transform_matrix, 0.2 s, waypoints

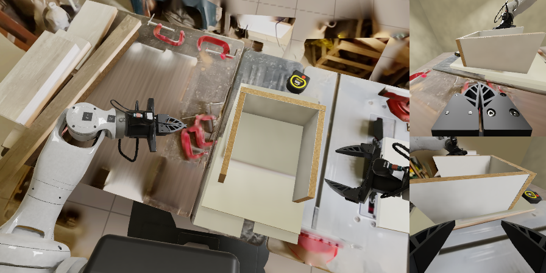R 323 -354 92, 28 78 -56, 94 -33 1, 89. L 378 80 90, 27 -88 -40, -96 -25 -11, 0. Camera 107 -28 801, 33 5 -94, 15 -99 0
right matrix: 0.177 0.944 0.278 0.323 0.528 -0.330 0.782 -0.354 0.830 0.008 -0.557 0.092; gripper: 0.089
left matrix: 0.001 -0.963 0.271 0.378 -0.416 -0.247 -0.875 0.080 0.909 -0.112 -0.400 0.090; gripper: 0.000

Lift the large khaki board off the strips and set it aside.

right matrix: 0.154 0.960 0.235 0.327 0.538 -0.281 0.795 -0.352 0.829 0.004 -0.559 0.082
left matrix: -0.005 -0.964 0.265 0.386 -0.416 -0.239 -0.877 0.060 0.909 -0.114 -0.400 0.082
